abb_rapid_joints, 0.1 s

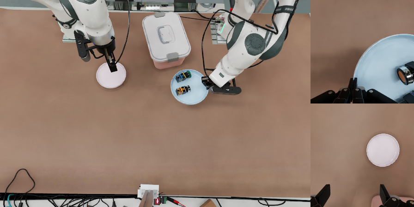R joints 19 2 21 -107 -1 107 112, 436 -165 350, -2 -2 -100, -95 -32 2, 89. L joints -1 4 -22 -125 -9 130 -18, 493 283 228, -2 -13 -99, 0 -99 13, 3. Camera 869 26 1056, -33 0 -94, -1 100 0
T_ROB_R: MoveAbsJ [19.2,1.9,21.3,-106.8,-1.3,107.4,111.7], vmax, fine, tool0;
T_ROB_R: g_MoveTo 89.0;
T_ROB_L: MoveAbsJ [-0.5,3.8,-22.4,-125.1,-9.1,130.1,-17.8], vmax, fine, tool0;
T_ROB_L: g_MoveTo 3.1;

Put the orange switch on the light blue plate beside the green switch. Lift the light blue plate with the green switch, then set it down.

T_ROB_R: MoveAbsJ [18.6,-2.5,20.8,-111.3,-0.3,109.2,109.8], vmax, fine, tool0;
T_ROB_L: MoveAbsJ [4.2,-2.1,-17.8,-134.0,-11.5,132.4,-6.0], vmax, fine, tool0;
T_ROB_L: g_MoveTo 0.0;
